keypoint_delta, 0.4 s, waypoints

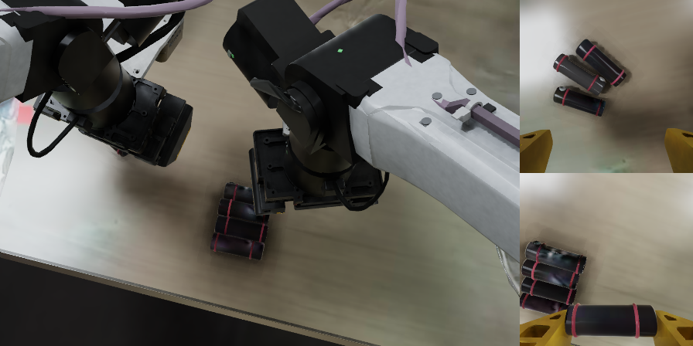R 72 631 259, 0 99 10, 99 -1 12, 50. L -103 623 326, 8 97 23, 92 2 -40, 75. Camera 703, 4 92 40, 100 -4 0

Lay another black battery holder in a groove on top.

R443493481515497529496497507 L471496515502498484525500508
